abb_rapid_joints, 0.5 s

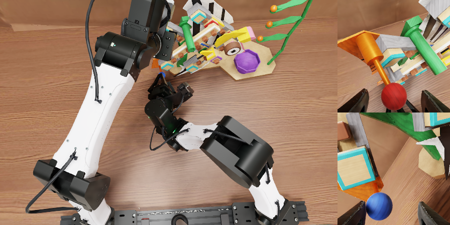R joints 49 126 63 41 49 75, 446 41 108, 98 -4 -20, -19 -52 -83, 51. L joints -25 106 118 -57 -3 -3, 454 45 336, 65 -25 -72, -37 -93 0, 52. Camera 44 46 888, 34 -2 -94, -6 -100 0
T_ROB_R: MoveAbsJ [48.6,126.0,62.5,41.3,48.6,74.8], vmax, fine, tool0;
T_ROB_R: g_MoveTo 50.7;
T_ROB_L: MoveAbsJ [-25.5,105.9,117.9,-56.9,-3.2,-3.2], vmax, fine, tool0;
T_ROB_L: g_MoveTo 51.7;

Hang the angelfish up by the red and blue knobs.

T_ROB_R: MoveAbsJ [47.5,127.3,66.0,41.1,47.1,74.2], vmax, fine, tool0;
T_ROB_R: g_MoveTo 49.9;
T_ROB_L: MoveAbsJ [-25.3,107.5,117.3,-55.9,-3.2,-3.1], vmax, fine, tool0;
T_ROB_L: g_MoveTo 50.4;
